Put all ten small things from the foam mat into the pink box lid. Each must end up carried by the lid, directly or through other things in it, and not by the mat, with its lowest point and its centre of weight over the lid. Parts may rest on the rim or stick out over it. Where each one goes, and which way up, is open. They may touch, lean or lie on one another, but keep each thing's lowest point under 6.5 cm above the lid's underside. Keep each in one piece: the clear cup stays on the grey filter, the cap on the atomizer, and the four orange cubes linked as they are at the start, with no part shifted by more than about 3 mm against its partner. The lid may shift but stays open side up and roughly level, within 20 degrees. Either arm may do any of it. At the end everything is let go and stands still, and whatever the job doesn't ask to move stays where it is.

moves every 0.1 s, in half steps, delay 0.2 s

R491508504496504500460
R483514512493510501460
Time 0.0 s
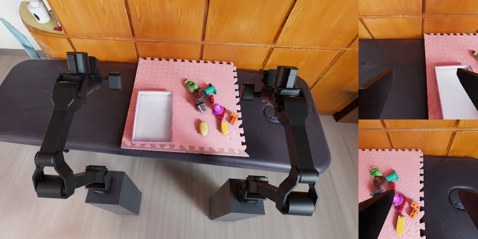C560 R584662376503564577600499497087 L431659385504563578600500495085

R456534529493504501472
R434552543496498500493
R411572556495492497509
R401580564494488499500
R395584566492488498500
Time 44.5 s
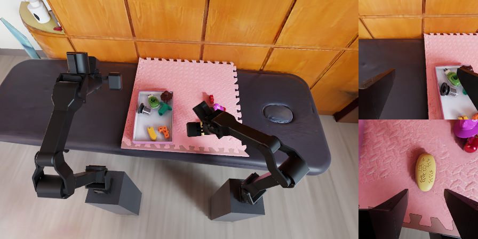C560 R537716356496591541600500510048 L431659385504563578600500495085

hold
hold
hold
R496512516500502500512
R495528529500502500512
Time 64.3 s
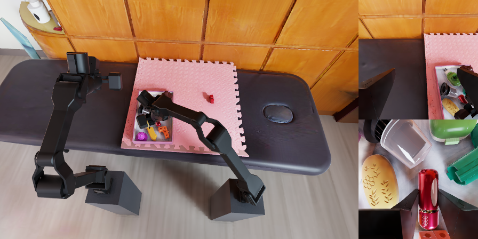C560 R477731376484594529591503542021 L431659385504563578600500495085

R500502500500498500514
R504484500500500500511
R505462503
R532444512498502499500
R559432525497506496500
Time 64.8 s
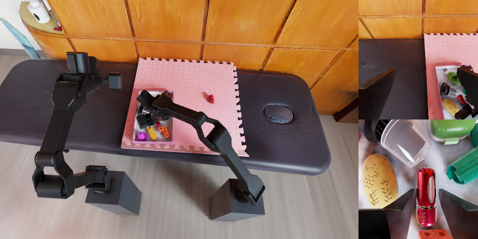C560 R477729376484594529590502543033 L431659385504563578600500495085

R598444540496510496500
R622458550496512496500
R636476555496514496500
R638484556494514495500
R636492555494514495500
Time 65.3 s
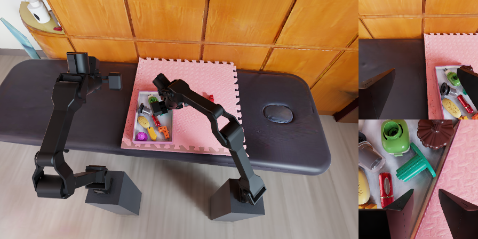C560 R498716385489595527594501535033 L431659385504563578600500495085

R637494553494512495500
R632498553493512496500
R629500551492512498500
R609502546492508498500
R593504538492504498500
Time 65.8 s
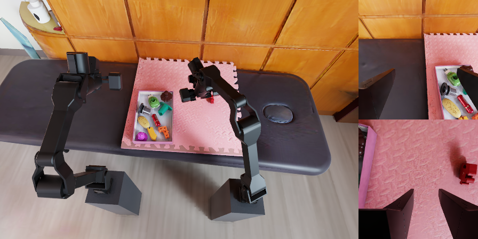C560 R533714399496597523597499523033 L431659385504563578600500495085

R563508527494498499500
R545512518496496500500
R520508510
R505504503
hold
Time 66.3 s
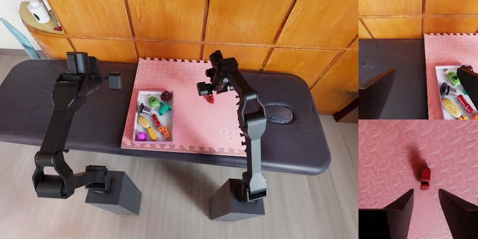C560 R551715407497598518598499522033 L431659385504563578600500495085

hold
hold
hold
R500518504500502500500
R497538510500504500500
R499552511498506499500
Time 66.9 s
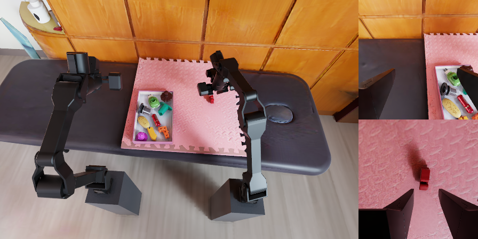C560 R551716407497598517597499523033 L431659385504563578600500495085

R497556510
R498548508
R498540508
R499530506
R500524504
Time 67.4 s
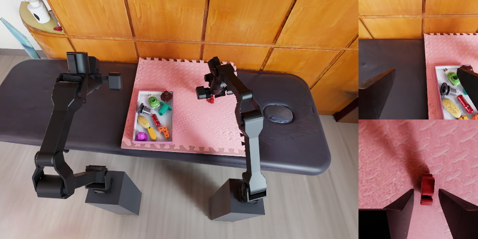C560 R550727409497599517598499520033 L431659385504563578600500495085

R501514503
R500504500
R498502499
hold
R500500500502500501467
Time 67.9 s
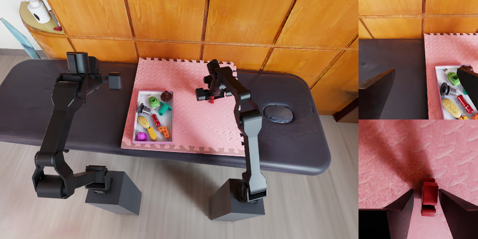C560 R550731410497599517598499520033 L431659385504563578600500495085

R500502500502500501467
R500502500500500500481
R502500501500500500488
R500500500500500500488
R500502500500500500488
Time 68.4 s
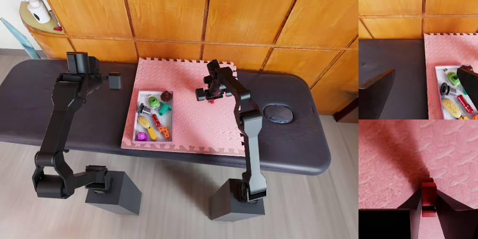C560 R550731410497598517598499520013 L431659385504563578600500495085

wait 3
R495484497
R489468495
R467456481500494500490
R446452469500490500490
R417452452500484500490
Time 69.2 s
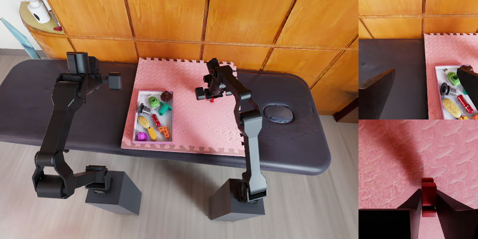C560 R549728409497598517598499520013 L431659385504563578600500495085

R402452442500482500490
R387458435500478500490
R382460432500478500490
R384468433500478500490
R386476434500478500490
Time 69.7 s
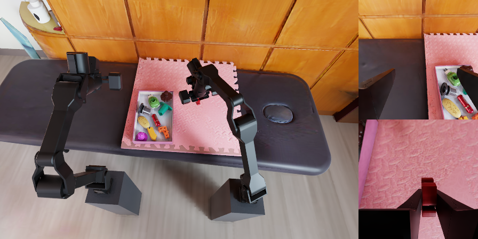C560 R525716396494598516594499535013 L431659385504563578600500495085

R395490441500480500490
R403502444500482500490
R418524454500484500490
R429538462500486500490
R454552475498492499490
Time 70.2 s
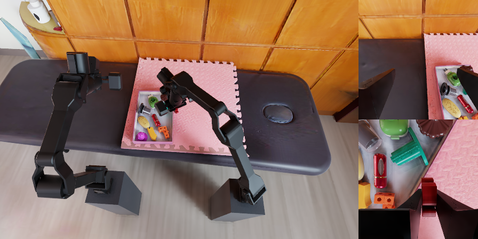C560 R498713380491598515586500551013 L431659385504563578600500495085

R471560486
R489556495
R495550497500498500490
R498534499
R500526500
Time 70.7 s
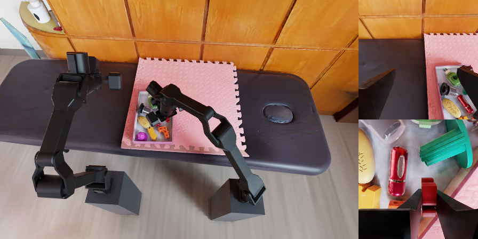C560 R490726376491599514583500555013 L431659385504563578600500495085

R500512500
R500506500
hold
hold
R500502500500500500514
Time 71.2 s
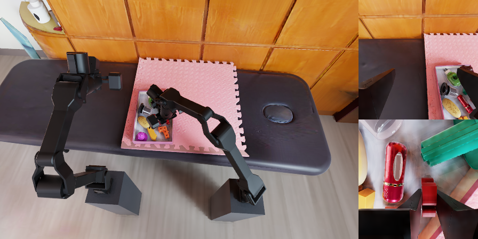C560 R490730376491598514583500556013 L431659385504563578600500495085

R500502500500500500514
R500484500500500500513
R501468498
R513438488
R522418478
R538408461
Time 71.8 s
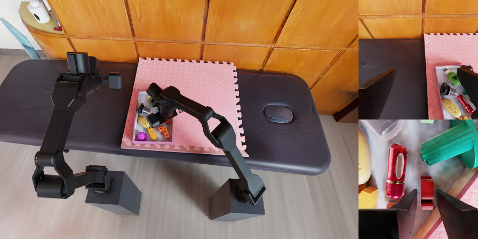C560 R490726375491599514583500556024 L431659385504563578600500495085

R549406451
R548420453
R544434457
R533458465
R527470473
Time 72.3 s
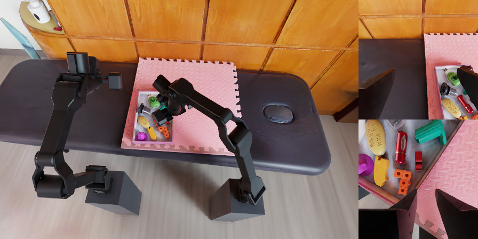C560 R500704366490598515583500556024 L431659385504563578600500495085

R512486486
R504496496
hold
hold
hold
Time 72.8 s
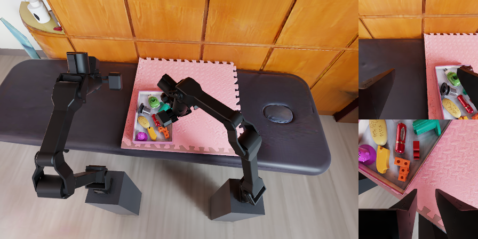C560 R504699362490598515583500556024 L431659385504563578600500495085

hold
hold
hold
hold
hold
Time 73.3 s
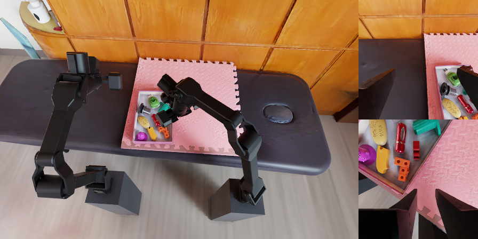C560 R504699362490598515583500556024 L431659385504563578600500495085

hold
hold
hold
hold
hold
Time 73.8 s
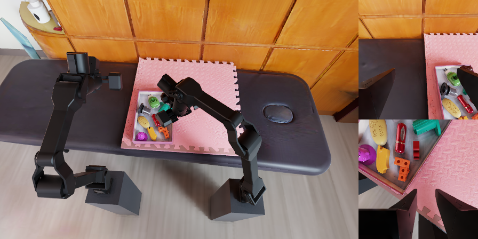C560 R504699362490598515583500556024 L431659385504563578600500495085

done
